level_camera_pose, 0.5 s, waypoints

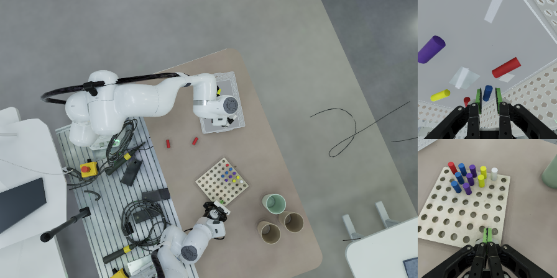R 59 1408 -119, 40 76 51, 79 0 -62, 0. L -4 1418 361, -27 94 21, -64 -1 -77, 29. Camera 1437, 0 99 14, 100 0 0
R515852220540576551579500438000 L499855340473594521436499423029

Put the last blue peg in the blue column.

R514853220540577551579500438000 L499855340473594521437500423000
